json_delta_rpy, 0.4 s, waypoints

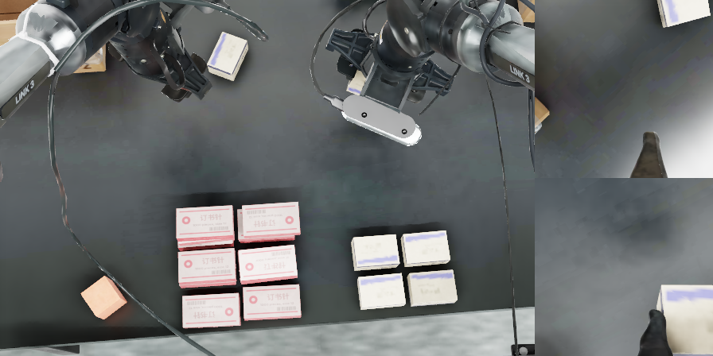R 365 -113 80, 18 11 -98, 39 90 17, 51. L 367 131 122, 13 -5 -99, -64 -77 -5, 54. Camera -3 -1 853, 31 3 -95, -3 -100 -4

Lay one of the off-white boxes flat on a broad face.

{"right": {"position": {"x": -46.2, "y": 42.3, "z": 3.6}, "rotation": {"roll": 3.0, "pitch": 13.0, "yaw": -9.0}, "grip": 0.45}, "left": {"position": {"x": 63.3, "y": -51.5, "z": -4.2}, "rotation": {"roll": -3.0, "pitch": 0.6, "yaw": 14.4}}}
